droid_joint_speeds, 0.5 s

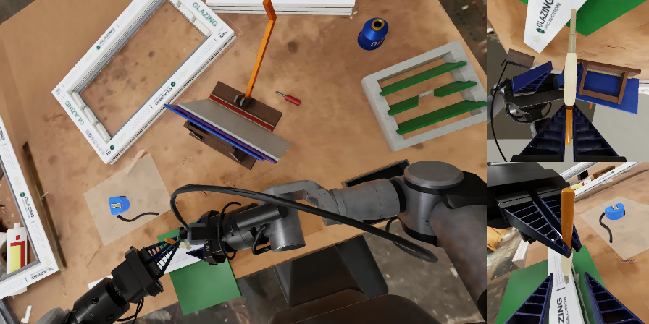R joints -37 -20 65 -105 -51 27 -92, 222 241 93, 6 95 -30, 94 -16 -30, 45. L joints -3 107 -54 -112 17 -49 -134, 239 245 142, 29 -83 -48, 86 44 -24, 10. Camera 258 -78 692, 16 17 -97, -39 -89 -22

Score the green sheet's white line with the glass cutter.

[0.01, 0.10, -0.01, 0.06, 0.05, 0.03, 0.03, 0.58, 0.00, 0.00, 0.00, 0.00, 0.00, 0.00, 0.00, 1.00]
